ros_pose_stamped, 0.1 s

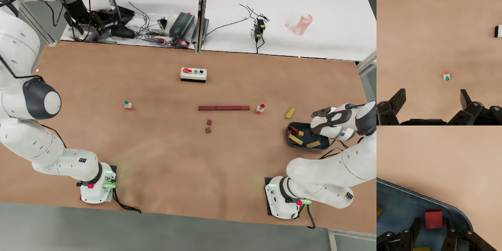R 361 -780 20, 4 -12 -99, 37 -92 12, 45. L 584 515 483, 0 -8 -100, -3 -100 8, 88. Camera -141 14 1178, 39 1 -92, 8 -100 2
right_pose: {position: {x: 0.3612, y: -0.7799, z: 0.0201}, orientation: {x: 0.980, y: 0.189, z: 0.010, w: 0.062}}
right_gripper: {position: 0.0449}
left_pose: {position: {x: 0.5840, y: 0.5155, z: 0.4828}, orientation: {x: 0.999, y: -0.015, z: -0.001, w: 0.039}}
left_gripper: {position: 0.0878}

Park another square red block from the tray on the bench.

right_pose: {position: {x: 0.3603, y: -0.7789, z: 0.0220}, orientation: {x: 0.980, y: 0.189, z: 0.008, w: 0.061}}
right_gripper: {position: 0.0451}
